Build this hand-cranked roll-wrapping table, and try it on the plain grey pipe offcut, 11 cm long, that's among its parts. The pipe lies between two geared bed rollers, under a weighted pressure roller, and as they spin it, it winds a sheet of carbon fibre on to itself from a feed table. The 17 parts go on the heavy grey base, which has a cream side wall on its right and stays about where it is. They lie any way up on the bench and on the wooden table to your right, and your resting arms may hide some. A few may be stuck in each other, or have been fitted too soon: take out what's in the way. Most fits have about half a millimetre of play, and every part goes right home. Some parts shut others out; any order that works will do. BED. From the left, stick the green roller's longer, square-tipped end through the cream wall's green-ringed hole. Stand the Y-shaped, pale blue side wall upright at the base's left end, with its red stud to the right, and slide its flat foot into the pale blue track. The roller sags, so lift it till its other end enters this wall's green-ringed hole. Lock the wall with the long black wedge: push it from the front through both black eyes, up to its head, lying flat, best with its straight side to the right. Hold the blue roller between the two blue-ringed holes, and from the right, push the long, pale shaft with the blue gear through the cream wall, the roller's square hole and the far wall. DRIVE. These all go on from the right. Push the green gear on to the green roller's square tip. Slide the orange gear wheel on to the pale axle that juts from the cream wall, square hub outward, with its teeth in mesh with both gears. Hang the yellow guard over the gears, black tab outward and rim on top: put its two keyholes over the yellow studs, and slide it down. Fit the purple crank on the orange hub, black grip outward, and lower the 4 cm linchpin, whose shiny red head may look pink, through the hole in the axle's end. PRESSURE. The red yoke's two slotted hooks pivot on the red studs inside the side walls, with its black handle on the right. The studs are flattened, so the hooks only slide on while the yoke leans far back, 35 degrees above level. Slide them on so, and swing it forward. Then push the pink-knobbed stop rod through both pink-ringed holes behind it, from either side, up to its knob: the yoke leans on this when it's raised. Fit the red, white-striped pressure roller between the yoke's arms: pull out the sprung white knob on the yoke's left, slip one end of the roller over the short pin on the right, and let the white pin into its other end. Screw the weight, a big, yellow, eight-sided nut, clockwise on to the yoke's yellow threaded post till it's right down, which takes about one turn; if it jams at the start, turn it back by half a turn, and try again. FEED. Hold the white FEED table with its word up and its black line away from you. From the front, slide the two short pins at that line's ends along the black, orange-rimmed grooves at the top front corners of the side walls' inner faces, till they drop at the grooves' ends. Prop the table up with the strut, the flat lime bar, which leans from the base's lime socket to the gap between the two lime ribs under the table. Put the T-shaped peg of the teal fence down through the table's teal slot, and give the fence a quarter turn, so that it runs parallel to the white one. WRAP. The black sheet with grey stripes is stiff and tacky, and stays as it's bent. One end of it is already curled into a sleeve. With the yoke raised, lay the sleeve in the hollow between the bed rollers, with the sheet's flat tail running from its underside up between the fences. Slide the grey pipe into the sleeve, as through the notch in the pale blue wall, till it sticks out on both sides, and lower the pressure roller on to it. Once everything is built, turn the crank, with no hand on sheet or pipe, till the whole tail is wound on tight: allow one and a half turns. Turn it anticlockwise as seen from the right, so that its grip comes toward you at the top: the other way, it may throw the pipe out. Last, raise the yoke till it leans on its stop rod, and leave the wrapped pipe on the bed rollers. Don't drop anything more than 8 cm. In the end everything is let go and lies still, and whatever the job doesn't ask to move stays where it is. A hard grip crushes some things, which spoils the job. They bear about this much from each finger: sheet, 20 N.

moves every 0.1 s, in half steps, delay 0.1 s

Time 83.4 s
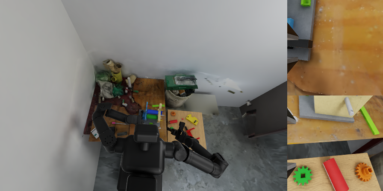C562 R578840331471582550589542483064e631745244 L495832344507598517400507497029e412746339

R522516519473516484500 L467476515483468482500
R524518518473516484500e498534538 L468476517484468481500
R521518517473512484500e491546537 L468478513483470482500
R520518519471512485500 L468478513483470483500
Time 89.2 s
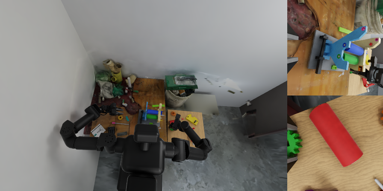C562 R589864336500600500591500460044e622770271 L453803363577563509511500401029e376730289

hold
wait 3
R496474500502498504490
R495446503503496507490
R494444511509494520490
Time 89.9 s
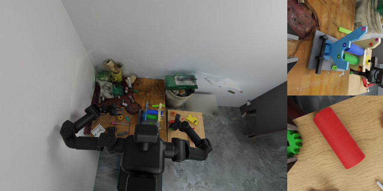C562 R587859336497600501592503461044e624767270 L453803363577563509511500401029e376730289

R487456515514490531490
R488466512513490532490
R488468512513490532490
R491472513514490531490
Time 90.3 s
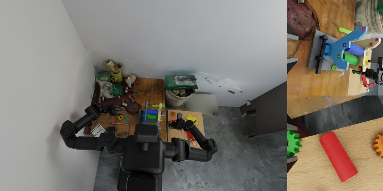C562 R582851339471595510590531469044e628761269 L453803363577563509511500401029e376730289

R491472513514490531490
R489474514513490532490
R489476514513490532490
R490476516513492533490
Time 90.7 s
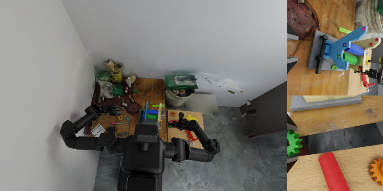C562 R578846341447584516581555481044e629758269 L453803363577563509511500401029e376730289

R486474517513492533490
R486474517513492533490
R484472518515490533490
R484474518515490533490e487524510
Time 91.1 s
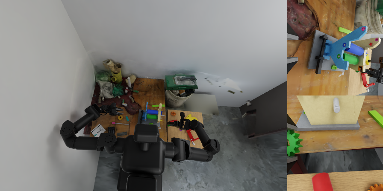C562 R575840344427565519565575493044e628760270 L453803363577563509511500401029e376730289

R482474517513490533490e484528512
R482474519513492533490
R485474520513492533490
R482476517513490533490
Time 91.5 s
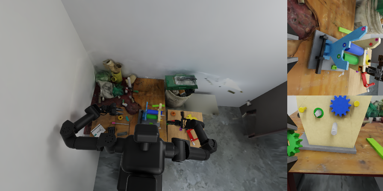C562 R571835347411542518544590506044e625765273 L453803363577563509511500401029e376730289

R482474517513490533490
R482474517513492533490
R482476517513492533490
R482476517513490533490
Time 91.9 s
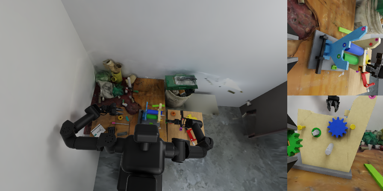C562 R567829349402516514518597518044e621770278 L453803363577563509511500401029e376730289

R482476517515490533490
R489486514508496518490
R497498508
R504498505
